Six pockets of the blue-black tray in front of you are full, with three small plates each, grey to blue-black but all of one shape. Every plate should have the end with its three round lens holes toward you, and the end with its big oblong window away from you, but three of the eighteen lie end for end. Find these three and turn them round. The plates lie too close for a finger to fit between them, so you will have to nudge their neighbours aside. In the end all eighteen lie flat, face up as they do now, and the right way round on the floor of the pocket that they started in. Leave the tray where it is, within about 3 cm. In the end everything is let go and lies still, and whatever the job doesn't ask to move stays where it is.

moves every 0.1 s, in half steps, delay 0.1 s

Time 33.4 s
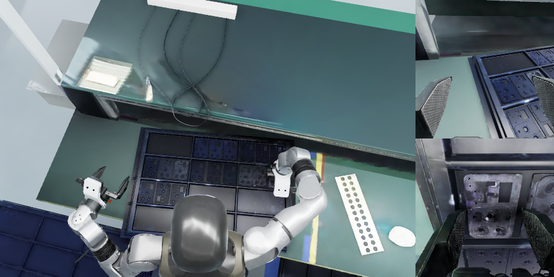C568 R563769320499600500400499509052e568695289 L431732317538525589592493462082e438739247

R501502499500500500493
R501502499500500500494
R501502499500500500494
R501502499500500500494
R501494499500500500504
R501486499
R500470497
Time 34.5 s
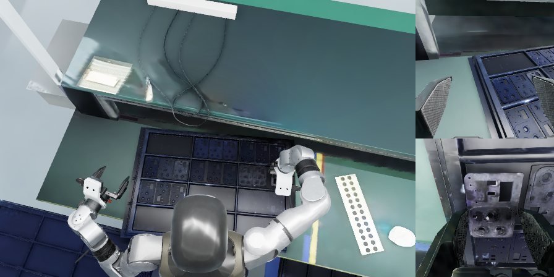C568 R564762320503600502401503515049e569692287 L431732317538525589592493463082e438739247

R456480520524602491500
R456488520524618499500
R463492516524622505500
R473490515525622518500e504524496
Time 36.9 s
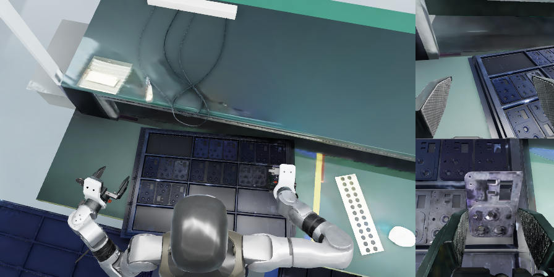C568 R563758321508573568599498490049e580695257 L431732317538525589592493463082e438739247

hold
hold
hold
R499512499
R500524497
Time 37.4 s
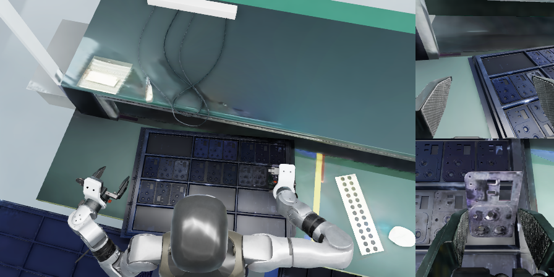C568 R563757321508572569599499490049e580696257 L431732317538525589592493463082e438739247

R502534496499500499509
R504536496
R503532497
R503530497
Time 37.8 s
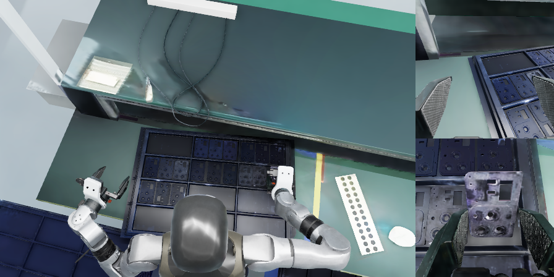C568 R562762321507572569599501489050e580701256 L431732317538525589592493463082e438739247

R503528494
R503530492
R502526490
R502524490
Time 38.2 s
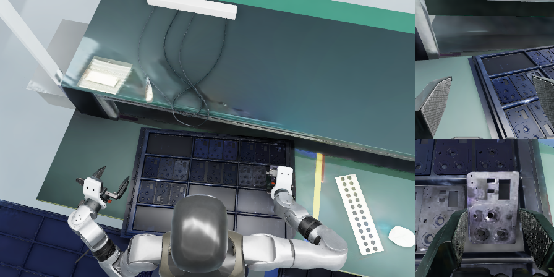C568 R563765322508571570599500489050e579705256 L431732317538525589592493463082e438739247

R500518492
R499514493
R499512493496498498514
R497510494497498500505
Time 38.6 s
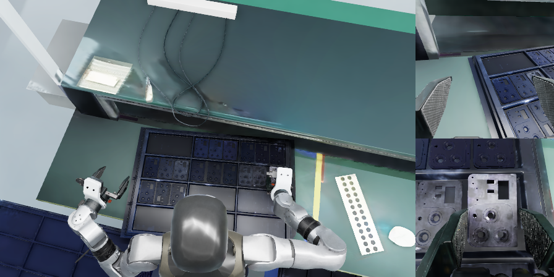C568 R563767321508572569599499489053e579706256 L431732317538525589592493463082e438739247

R500504497
R502506496
R500506494
R499506496
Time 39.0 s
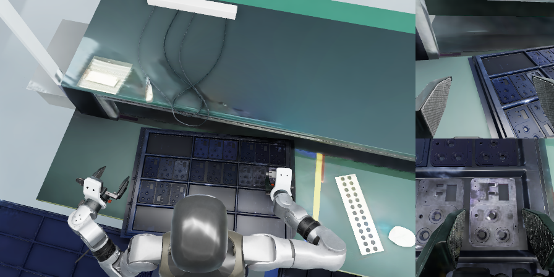C568 R563767321507572569599500490055e579706256 L431732317538525589592493463082e438739247

R499504496
R500492497
R499480496
R499454496507500499521
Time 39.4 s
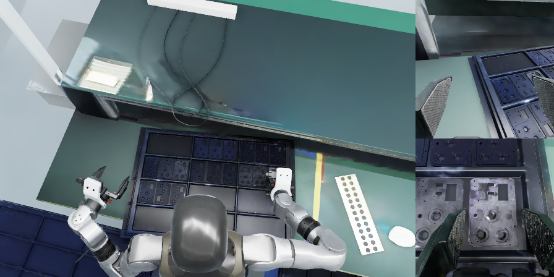C568 R563767320508572569599498490055e579705256 L431732317538525589592493463082e438739247

R496430504520500501521
R493416510525500501518
R487412515525500503508e494434503
R487438515520500506500e496460504
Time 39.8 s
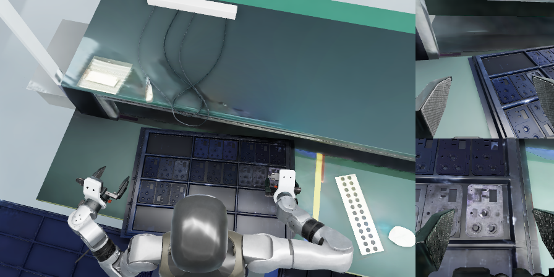C568 R564758318510568572599495490080e580696255 L431732317538525589592493463082e438739247

R487460521514500506500
R490476521513500505500
R494490508
R496494504
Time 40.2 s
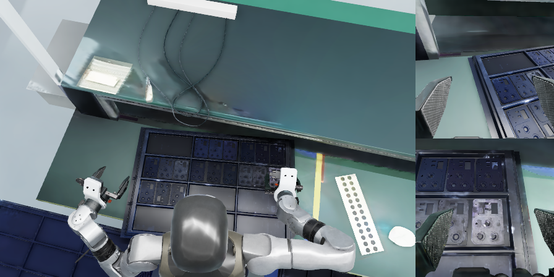C568 R563752320510563577599498489082e579692256 L431732317538525589592493463082e438739247

R496494504
R497496503
R499498501
hold
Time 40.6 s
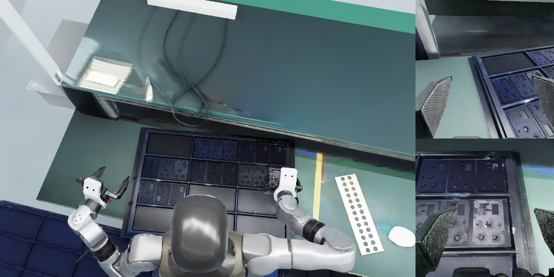C568 R563752320510563577599499489082e579692255 L431732317538525589592493463082e438739247

hold
hold
L500500506487514510474
L500500508475530518474
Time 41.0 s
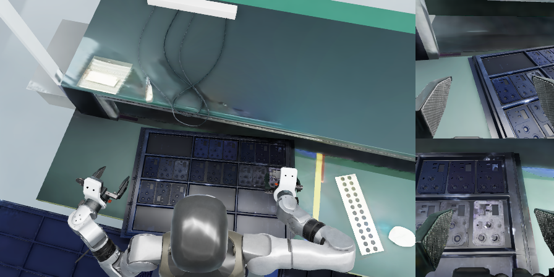C568 R563751320510563577599499489082e579692255 L431732317539526589592493462077e437737248

L505508514455554534485
L511518514444568545500
L517528512441576556500e419360563
L523538503443576559500e452364571
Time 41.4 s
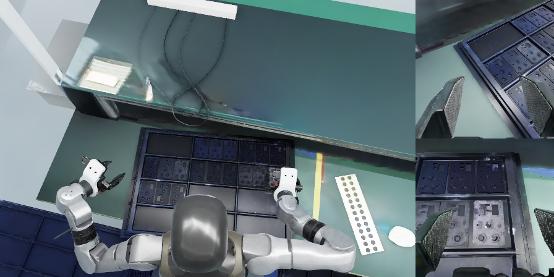C568 R563751320510563577599499489082e579692255 L432731320553558561574502433056e423723255

L535544497449580560500
L540548493456582561500
L541560483462588564500
L539570474467590567500
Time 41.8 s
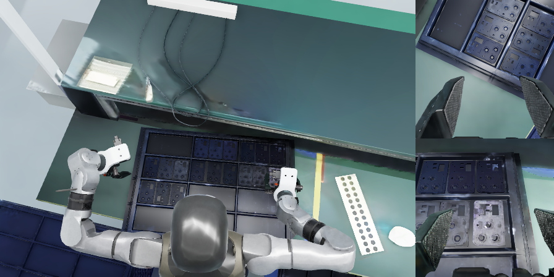C568 R563751320510563577599499489082e579692255 L440735321544588517529504404056e418704270

L539574466476598562500
L545576460483604555500
L551570460493610539500
L550560466501614527500
